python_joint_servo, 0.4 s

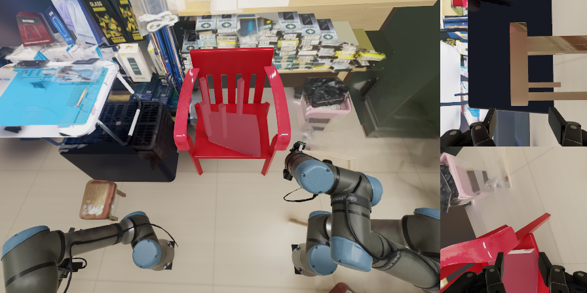R joints -16 -60 -92 -113 55 184, 341 -223 512, 55 -10 -83, -77 33 -55, 48. L joints 36 -120 -109 -132 45 -89, 100 798 144, 98 -18 0, 0 0 -100, 68. Camera 0 -4 1226, 48 6 -88, 3 -100 -6
right.servo_j([-0.274, -1.045, -1.607, -1.977, 0.965, 3.206])
right.gripper.move(0.048)
left.servo_j([0.622, -2.096, -1.905, -2.306, 0.778, -1.555])
left.gripper.move(0.068)

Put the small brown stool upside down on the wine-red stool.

right.servo_j([-0.274, -1.044, -1.605, -1.976, 0.967, 3.206])
left.servo_j([0.600, -2.074, -1.931, -2.302, 0.756, -1.561])
left.gripper.move(0.058)
